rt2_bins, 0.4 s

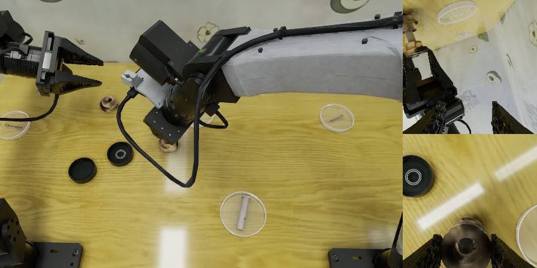R 241 82 77, 24 38 -89, 85 -53 0, 41. L 316 211 142, 8 -94 -32, 94 -3 33, 40. Camera -86 1 564, 54 2 -84, 2 -100 0

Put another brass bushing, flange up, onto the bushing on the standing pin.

0 128 128 122 128 128 128 255 128 128 128 128 128 128 147
